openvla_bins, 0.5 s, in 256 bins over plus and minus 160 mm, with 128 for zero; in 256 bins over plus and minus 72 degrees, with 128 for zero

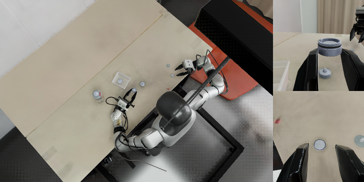R 248 -114 1442, -84 32 44, -22 -94 28, 31. L -17 3 1354, 56 -83 4, 82 55 -17, 25. Camera 1392, 0 -28 -96

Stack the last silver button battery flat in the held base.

121 134 136 128 128 128 94 128 128 128 128 128 128 0
